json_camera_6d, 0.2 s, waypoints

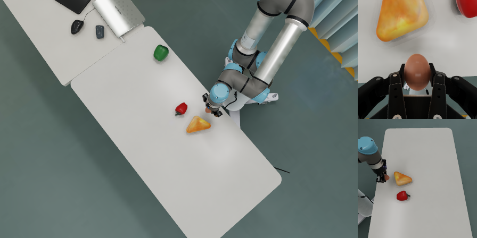R 168 -56 1360, -1 18 98, -57 -81 14, 43. Camera 1413, 1 -18 -98
{"arm": {"position": [0.168, -0.056, 1.360], "rotation": [-0.819, 0.563, -0.109, -0.574, -0.807, 0.142], "gripper": 0.043}}

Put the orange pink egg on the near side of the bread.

{"arm": {"position": [0.183, -0.051, 1.411], "rotation": [-0.818, 0.565, -0.106, -0.574, -0.806, 0.141], "gripper": 0.002}}
